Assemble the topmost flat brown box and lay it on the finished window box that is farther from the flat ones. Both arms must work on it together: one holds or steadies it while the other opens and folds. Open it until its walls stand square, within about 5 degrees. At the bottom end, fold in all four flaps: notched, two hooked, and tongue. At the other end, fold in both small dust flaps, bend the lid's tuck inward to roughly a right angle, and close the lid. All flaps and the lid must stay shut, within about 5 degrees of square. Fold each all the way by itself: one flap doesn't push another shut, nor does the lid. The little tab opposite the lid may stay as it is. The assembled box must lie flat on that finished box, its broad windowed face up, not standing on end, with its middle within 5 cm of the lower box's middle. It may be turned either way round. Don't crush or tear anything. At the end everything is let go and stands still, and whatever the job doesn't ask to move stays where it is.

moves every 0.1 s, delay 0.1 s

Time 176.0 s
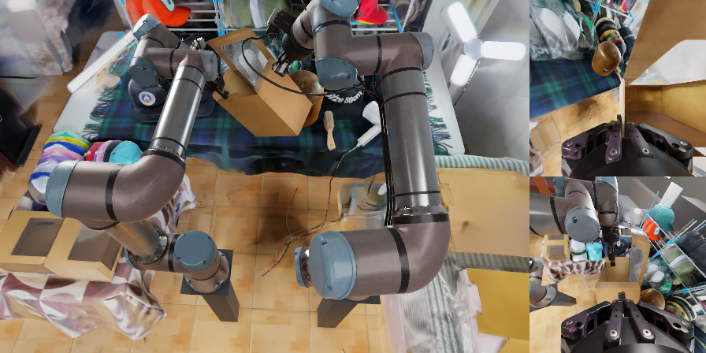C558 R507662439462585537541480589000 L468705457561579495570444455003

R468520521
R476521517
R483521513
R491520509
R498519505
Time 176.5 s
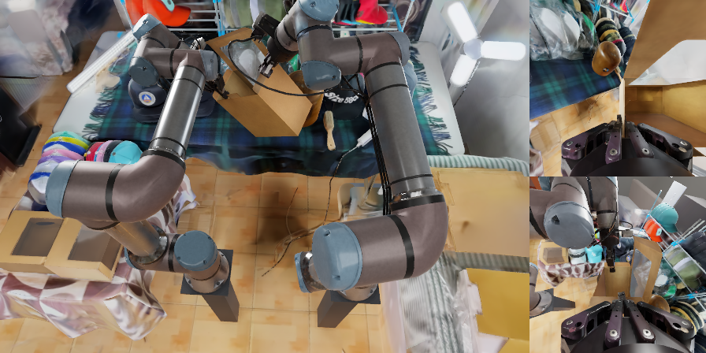C558 R498668444462585537541480589000 L468705457561579495570444455003

R501514503
R502510501
R499495499
R496481498
R498457492500500500530
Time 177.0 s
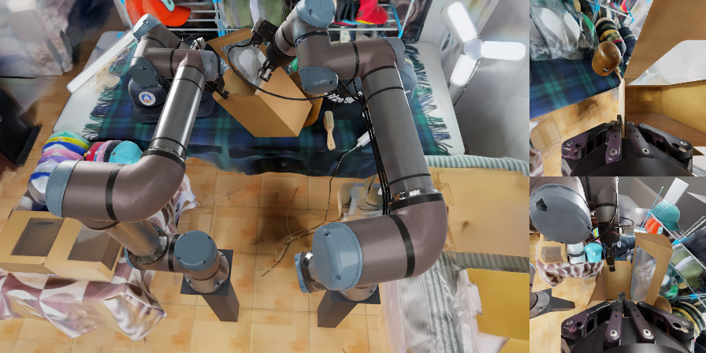C558 R498671445462585537541480589000 L468705457561579495570444455003

R500436485500500500530
R500427495511488502530
R498425506523475505530
R493435521533465507519
R487444531539459509500
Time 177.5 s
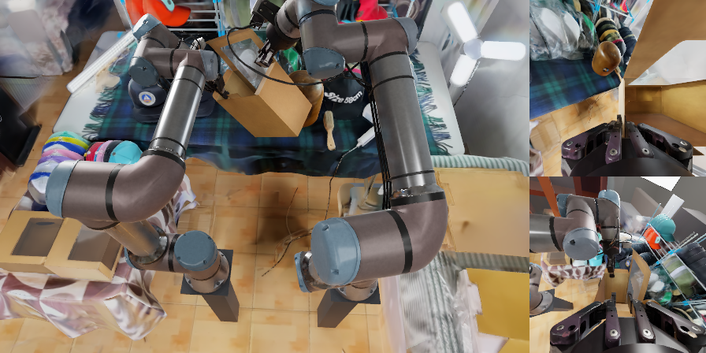C558 R497655444457581539534475591028 L468705457561579495570444455003

R486451533539460509500
R487458532537462508500
R491469523527473506500
R495480516518482504500
R498489509510490502500
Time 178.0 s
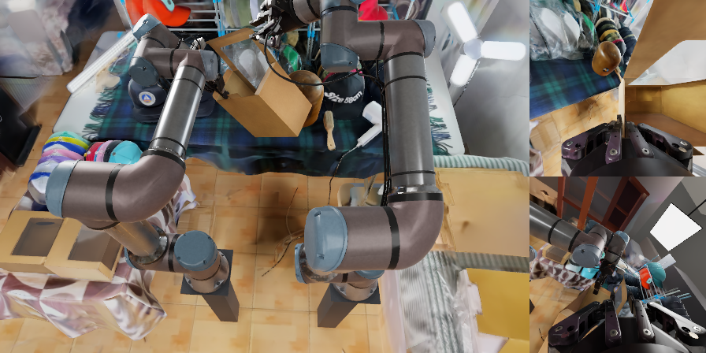C558 R493641453433560543504444583030 L468705457561579495570444455003

R500494505505495501500
R500497502502498500500
R500498501
hold
hold
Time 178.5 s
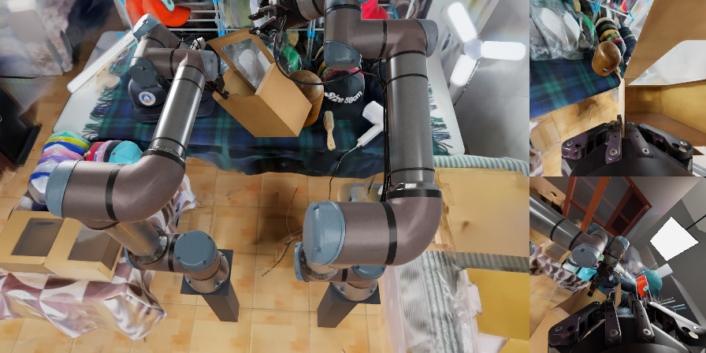C558 R492639455429557543499439579030 L468705457561579495570444455003

hold
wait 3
R497504503
R493507505
R487513511501499501500
R483519515
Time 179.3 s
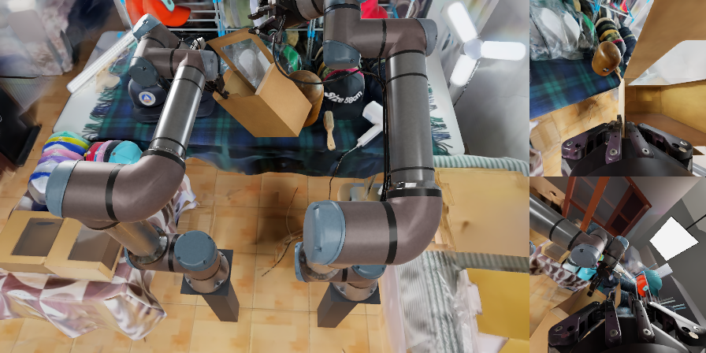C558 R492639455430557543499439579030 L468705457561579495570444455003

R483519515
R485517513
R490512509501500500470
R494508506501500500470
R496505503501500500470
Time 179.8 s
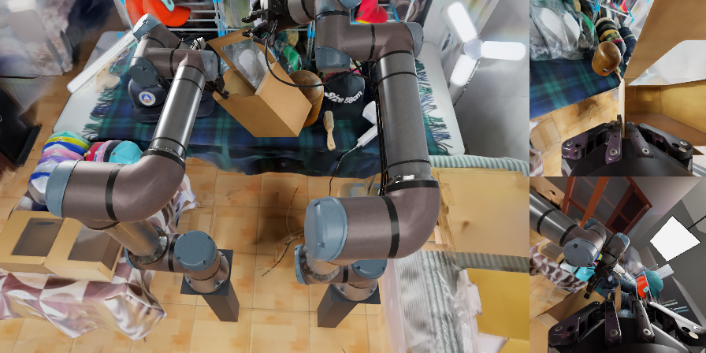C558 R487643459429556543499439579030 L468705457561579495570444455003

R498503502
R502502506499501501481
R506501511498501502500
R513501521496503503500
R520500530494505504500
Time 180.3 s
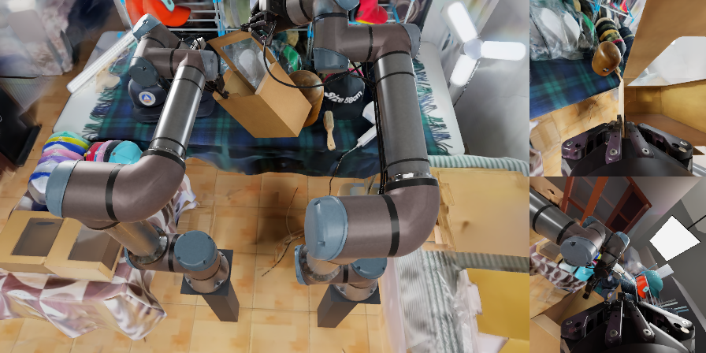C558 R487644460429556543500439579001 L468705457561579495570444455003

R527503536492507505500
R532506540491508506498
R536511539490509507498
R539516538490509507498
R541521534489509507498
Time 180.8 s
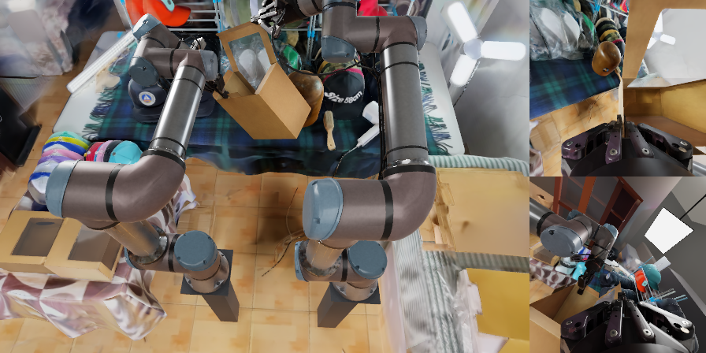C558 R494646471429556544508446583001 L468705457561579495570444455003

R542526530489509507498
R541529524490509507498
R539531519490508507498
R532528513492507506498
R525523509494505505498
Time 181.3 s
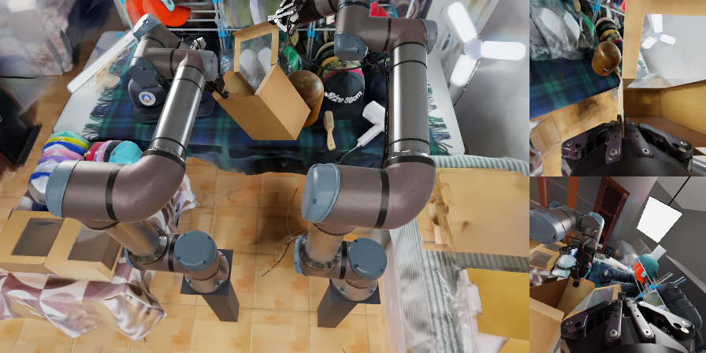C558 R506653479430556544520456587001 L468705457561579495570444455003

R516516505496503503525
R509509503498502502525
R505505501499501501525
R502502501499501501525
R509495496500500500515
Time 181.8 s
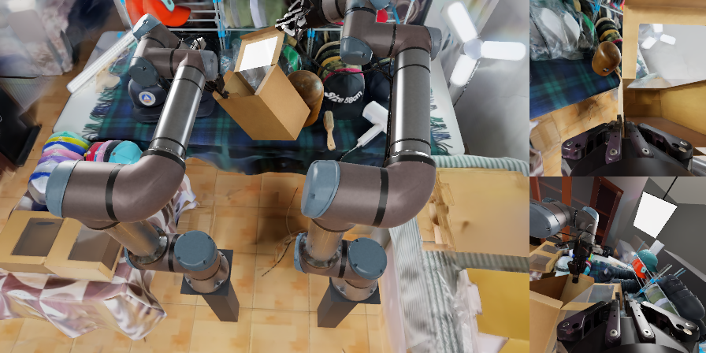C558 R511658481429556544524460589018 L468705457561579495570444455003

R515489491
R526479482
R535469475
R533471477
R528476480
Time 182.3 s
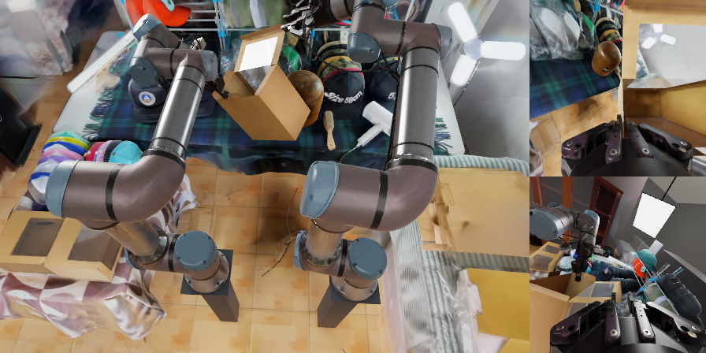C558 R516654478429556544524461589026 L468705457561579495570444455003

R518483487
R511489492
R505493495
R502496497
R501497498
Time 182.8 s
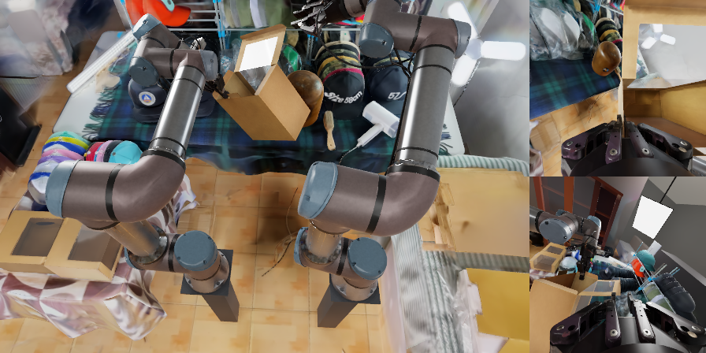C558 R522650475429556544524461589026 L468705457561579495570444455003

R500498499
hold
hold
hold
hold
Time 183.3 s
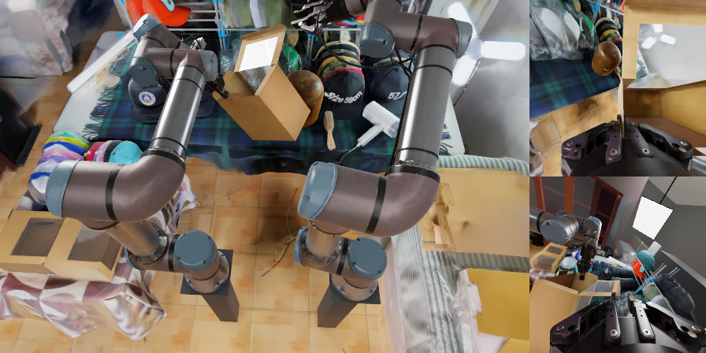C558 R522649474429556544524460589026 L468705457561579495570444455003

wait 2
R504503497500500500540 L493499498501497502498
R508507493500500500540 L485498496501494504498
R517514485500500500540 L467496492503487508498
R524522479499500501540 L452495488504481511498
R533530470499500501540 L432492483505473515498
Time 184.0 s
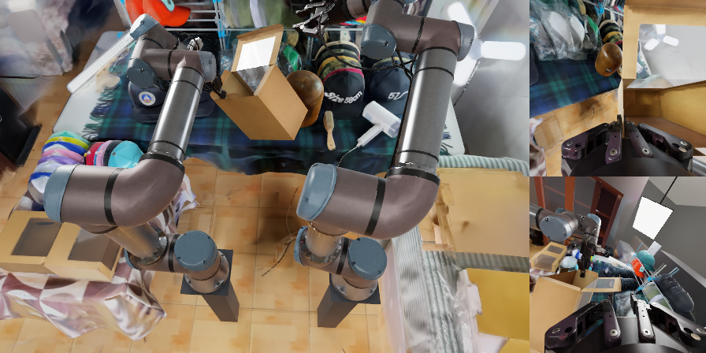C558 R524650473429555544524460588045 L465704456558581499573447458003

R541536463499501501534 L417489479507467519498
R546540458499501500521 L406488476508462521498
R549543455500500500521 L399487474508459523498
R550544454500500500514 L395486472509458523498
R550545453 L393485472509457524498
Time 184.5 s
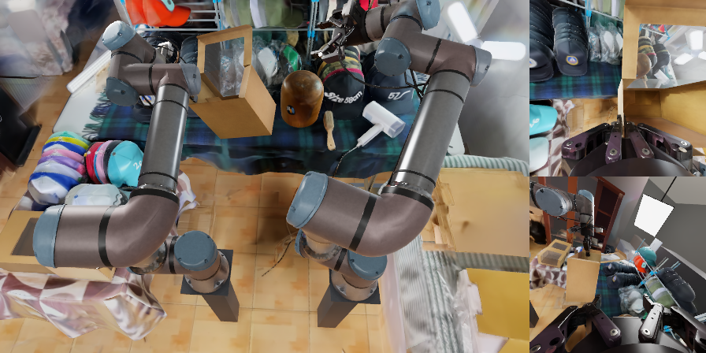C558 R537660463430556544524460589085 L440701450538590521592465483003

R548543455 L392485471509457524498
R546541457 L392484471509457524498
R539535463 L392486469509458523498
R533530469 L393487467508459522498
R523522477 L395494461508461520498
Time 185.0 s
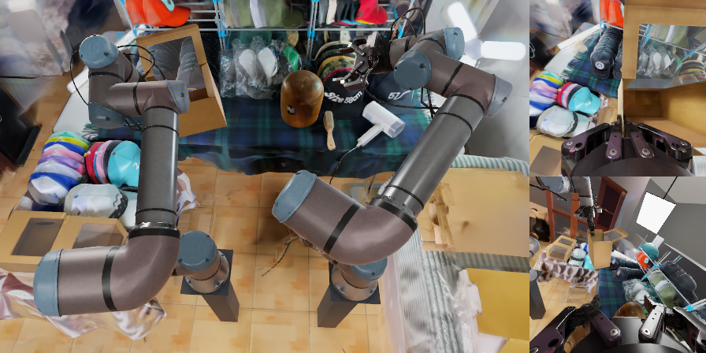C558 R551673450430556544524460588087 L409696440501592538596489524003

R515515485 L396499456507463517498
R509509491 L399509448506467513498
R505505495 L401517442505470510498
R502503497 L403524437504473507498
R501502498 L405529433503475505498
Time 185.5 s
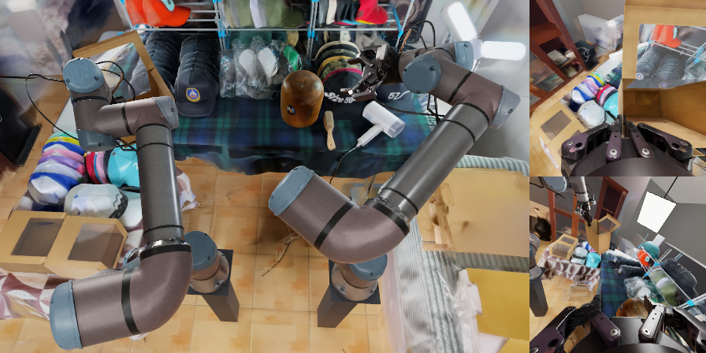C558 R556677446430555544524460588087 L378697426471587539582502557003

R500502499 L405531431503477503498
L406533429503477502498
L406534429503478502498
L407535428503478502498
L407535428503478502498
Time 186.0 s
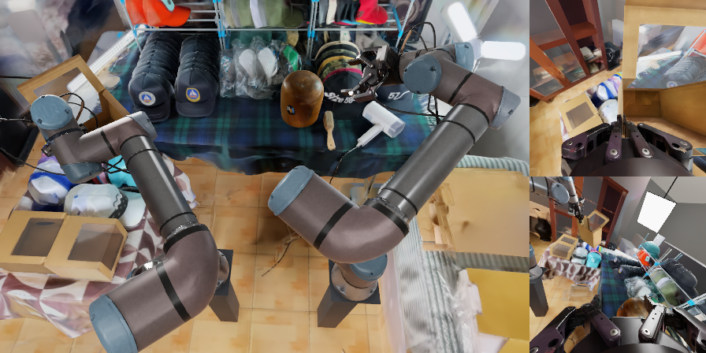C558 R556677446429555544524460589087 L350705405459585533565502576003

L407535428503478502498
L407535428503478502498
L407535428503478502498
L407535428503477502498
L407535428503477502498
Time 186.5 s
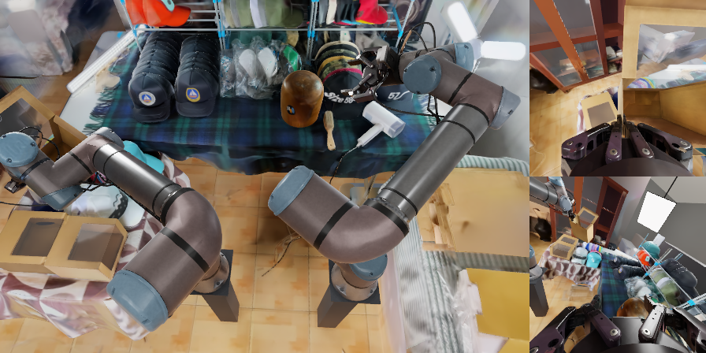C558 R556677446429555544524461589087 L323715383450583525546501589003

L406534428503477502498
L406534428503478502498
L413532433503479502498
L419530437503481502498
L434525448502484501498
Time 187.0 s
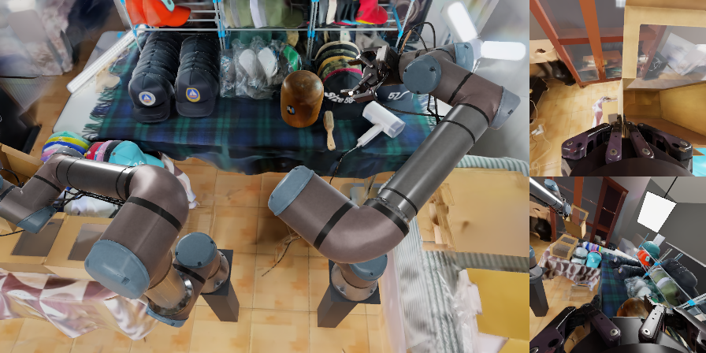C558 R556677446429555544524461589087 L295725362443581515524499597003

L447520458502487501498
L464514471501491501498
L477509482501494500498
L487506490500497500498
L493503495
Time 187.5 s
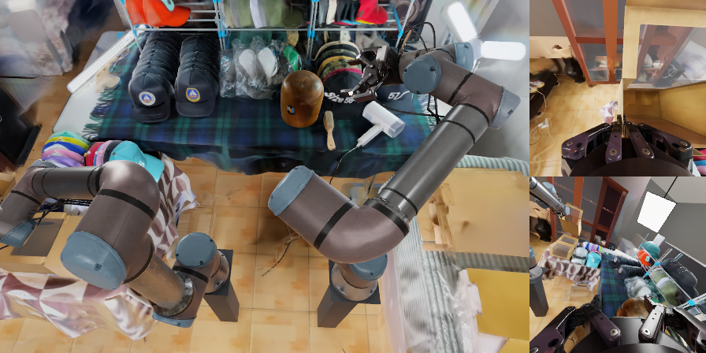C558 R556677446429555544524460589087 L281731350441580510512497599003

L497502497
L498501498
L499501499
hold
hold
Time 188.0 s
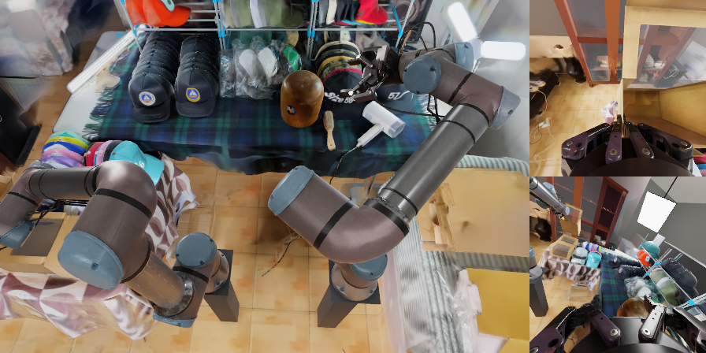C558 R556677446429555544524460589087 L280731348441580509511497599003

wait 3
L501508500501500504498
L502516500501501508498
L505533499501502516498
L507546498501502522498
L511556498502502526498
L514561497502502528498
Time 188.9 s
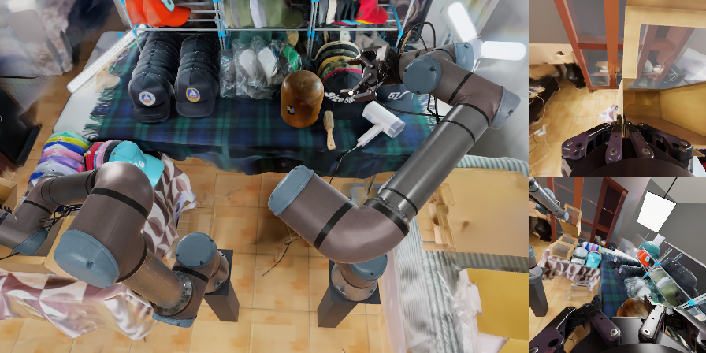C558 R556677446429555544524460589087 L280738348432573510512498599003

L520560497502501525498
L524558496502501522498
L530555496502500515498
L534553495501500511498
L535552495501500506498
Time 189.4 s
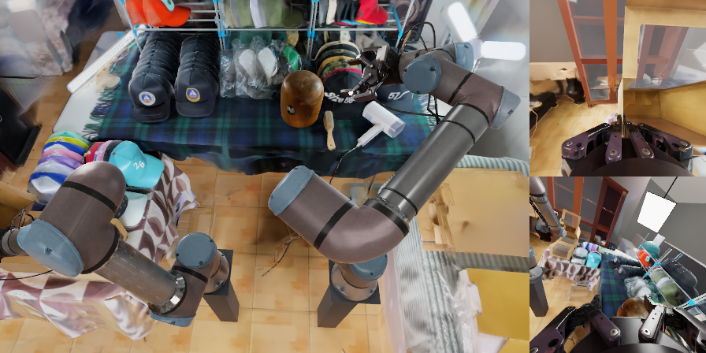C558 R556677446429555544524460589087 L285755348416554512514500599003

L535553496500500503498
L533554496
L530554496
L526551497
L522549497
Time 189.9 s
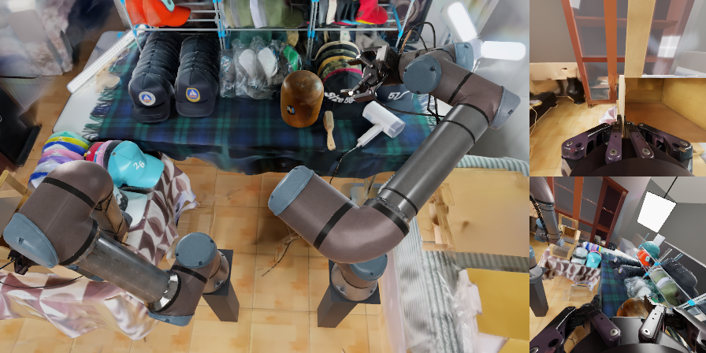C558 R556677446429555544524460589087 L295771347414550512514500599003

L516540498
L512532499
L508522499
L505514500
L503508500
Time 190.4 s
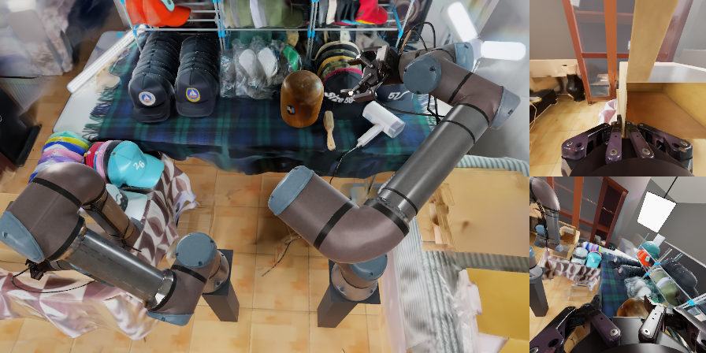C558 R556677446429555544524460589087 L299782346414550511514501599003

L502505500
L502503500
L501502500
hold
hold
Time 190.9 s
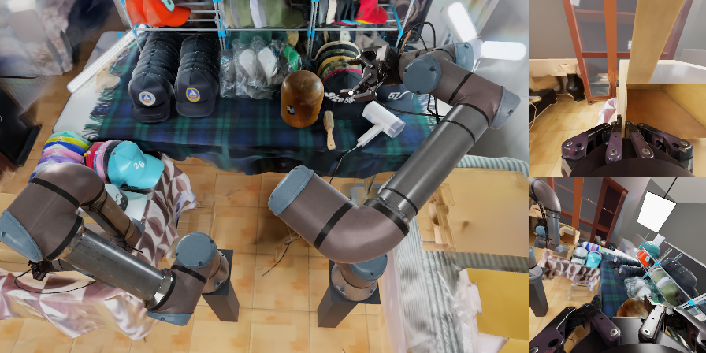C558 R556677446429555544524460589087 L300784346414550512514501599003

L500500500501500500520
L500500500501500500520
L500500500500500500520
L500500500500500500520
L507495498500500500512
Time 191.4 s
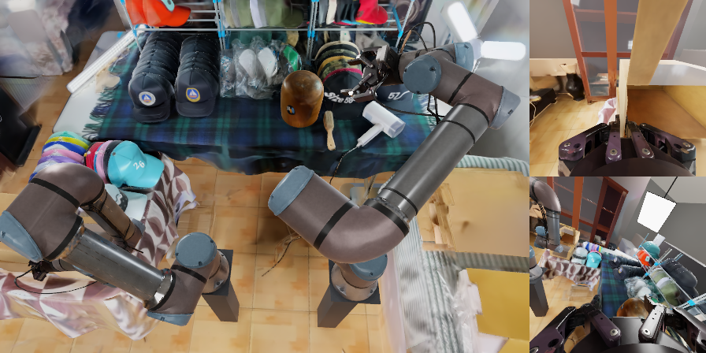C558 R556677446429555544524460589087 L300784346414550512514500599017

L514491497
L528482495
L540475493
L546468490500500499478
L548464487500499497478
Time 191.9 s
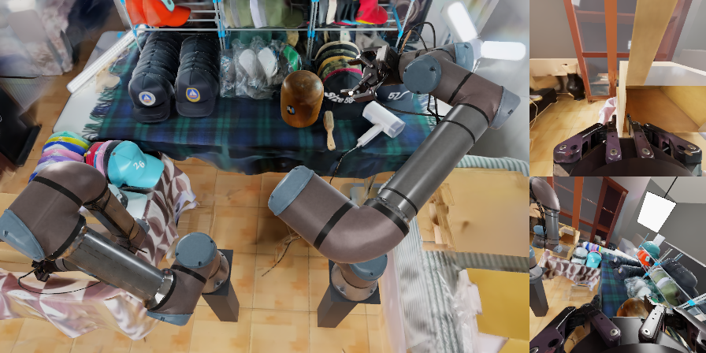C558 R556677446429555544524460589087 L306781345415551512514500599023

L541461483499497495478
L534461480499496492490
L524469483499496493487
L516477486499497494500
L510486490499498496500
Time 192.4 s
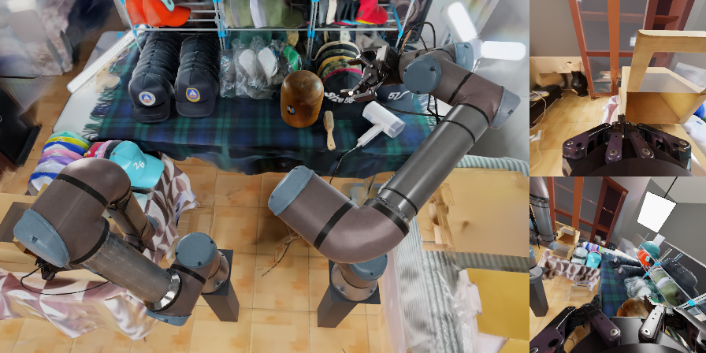C558 R556677446429555544524460589087 L317770341417555510511500599000

L505492494
L503495497
L501497498
L501498499
hold
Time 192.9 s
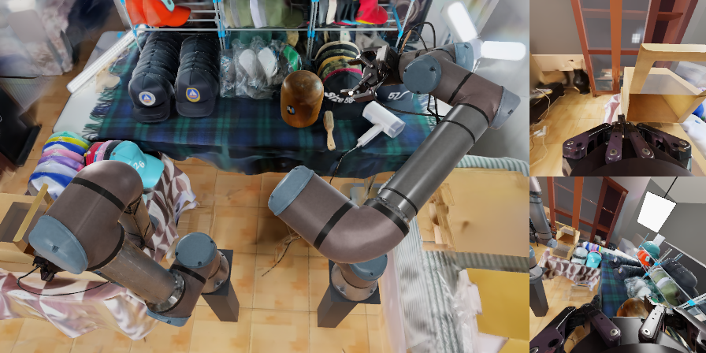C558 R556677446429555544524460589087 L319767339419558508510500599000

hold
hold
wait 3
L488493504
L476485508499502500500
L471486511
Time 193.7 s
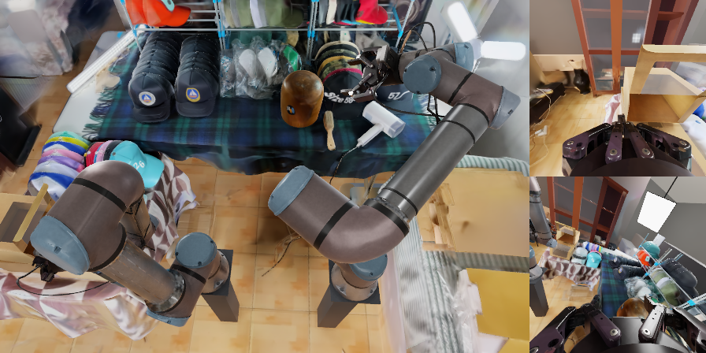C558 R556677446429555544524460589087 L319767339419558508510500600001

L471489512
L479501513
L487511515
L494520516
L497525516
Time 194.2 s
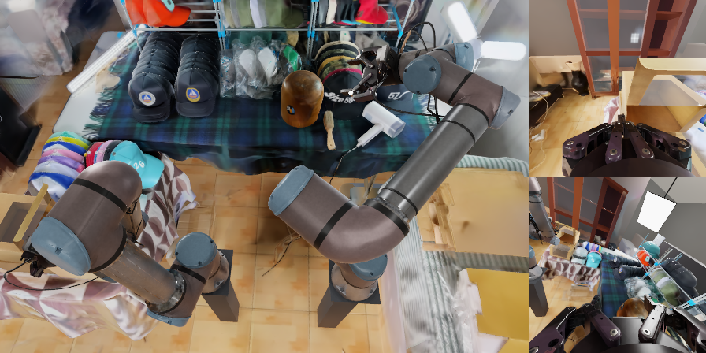C558 R556677446429555544524460589087 L312765343419558509511501599001

L497527515
L497528514
L495528512
L493527511
L492527509
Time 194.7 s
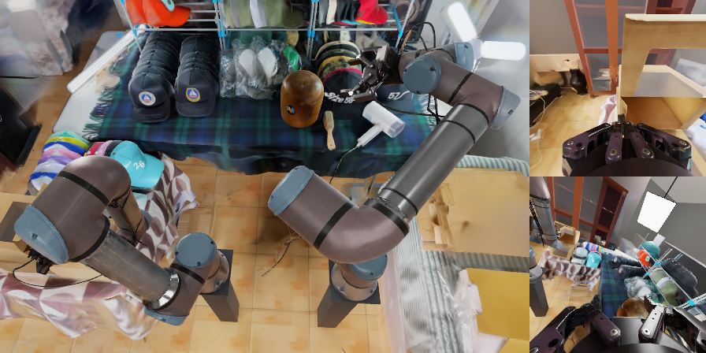C558 R556677446429555544524460589087 L311773347419558509511501599001

L491527507
L491527505
L491527504
L491527503
L491526502
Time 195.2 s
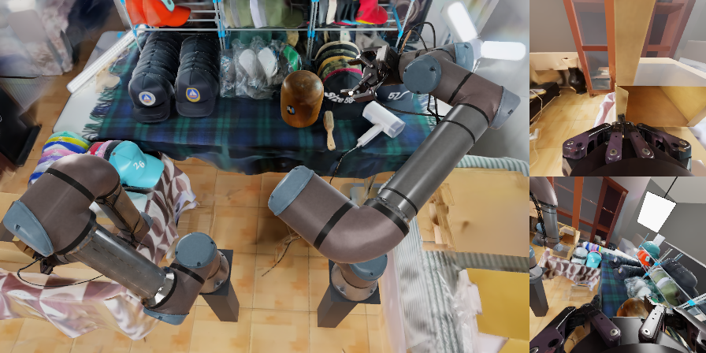C558 R556677446429555544524460589087 L308781349419558509511501599001

L493521501
L495516501
L509508503
L522502505
L536491521
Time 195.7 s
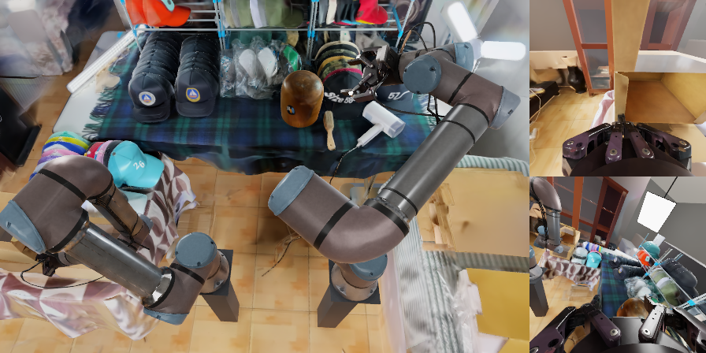C558 R556677446429555544524460589087 L307787349419558509511501599001

L545483535
L546476552
L544472563
L536476561
L529479555
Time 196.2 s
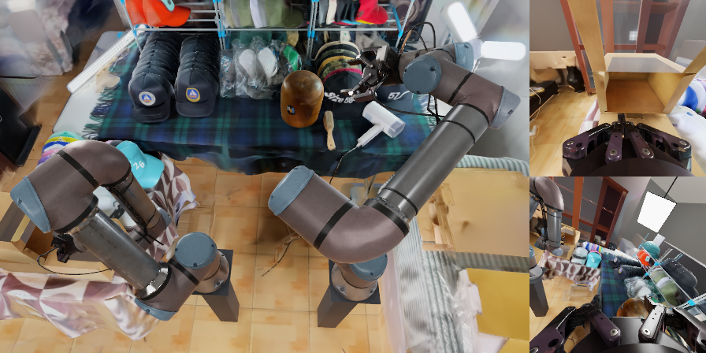C558 R556677446429555544524460589087 L319782361419558509511501599001

L519486539
L512491525
L506495514
L503498507
L501499503
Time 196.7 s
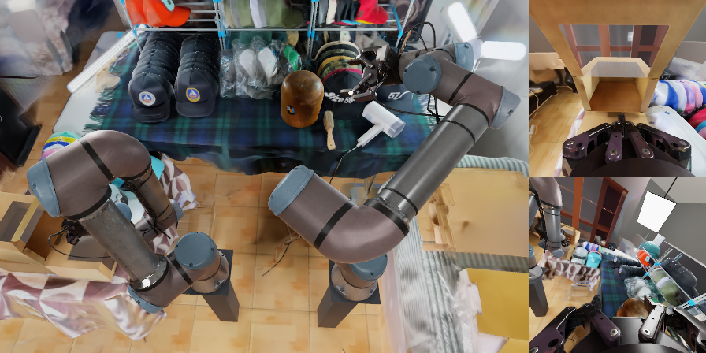C558 R556677446429555544524460589087 L324778372419558509511501599001

hold
hold
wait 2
L503491498500500497500
L506483497499500495500
L513463494498501489500
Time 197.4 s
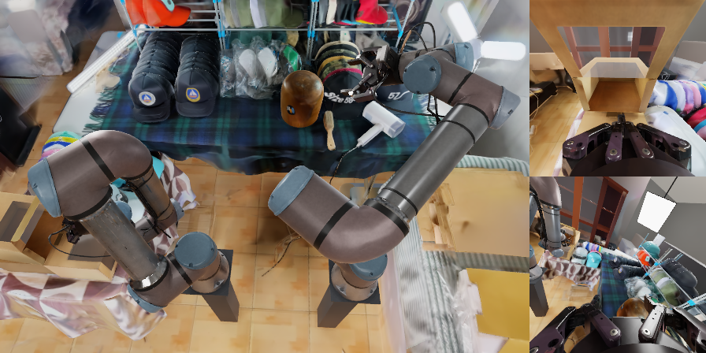C558 R556677446429555544524460589087 L324777373419558509511501599001

L519446491498501485500
L522429489497501480500
L523416487497501477500
L519406487496501475500
L516397486496501474500
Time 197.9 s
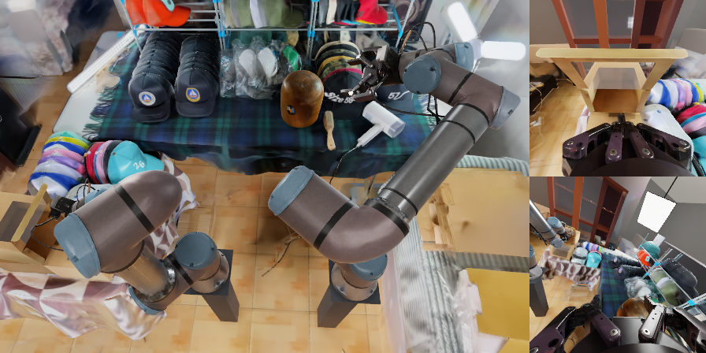C558 R556677446429555544524460589087 L328763372429570508513501599001

L506394486496500473500
L498393486496500472500
L478408489496500473500
L460426492496500474500
L444456496496500476500
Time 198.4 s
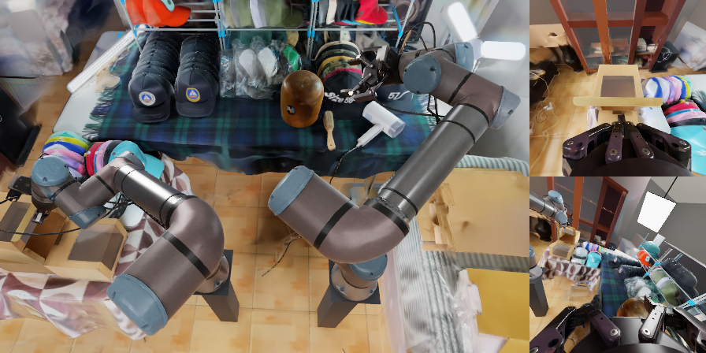C558 R556677446429555544524460589087 L328736369449586506513501599001

L433480499497499478500
L441507500497499481500
L453526500498499484500
L481537498499500489500
L507541495499500493500
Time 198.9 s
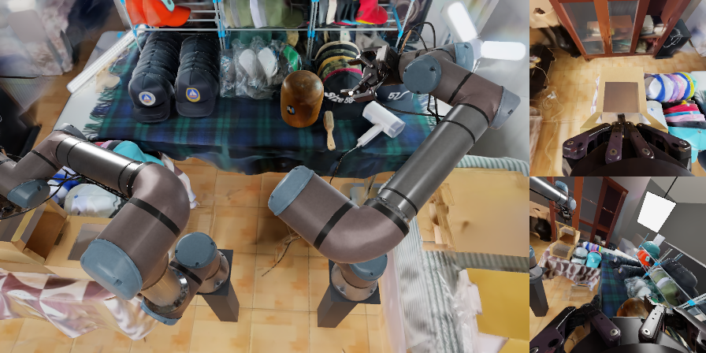C558 R556677446429555544524460589087 L312730368469595503513501599001

L532543492500500498500
L550545490500500501500
L554551490501500507500
L553558490502500511500
L540568492503500516500
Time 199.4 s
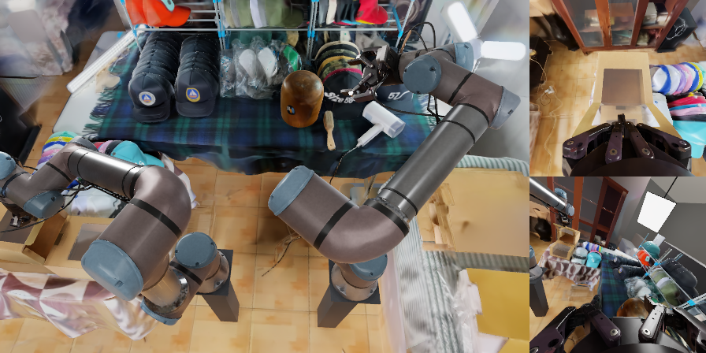C558 R556677446429555544524460589087 L320743367471596503513501599001

L529575494504500521500
L510579497505500526500
L495579499505500531500
L478573501506501535500
L468564503506501536500
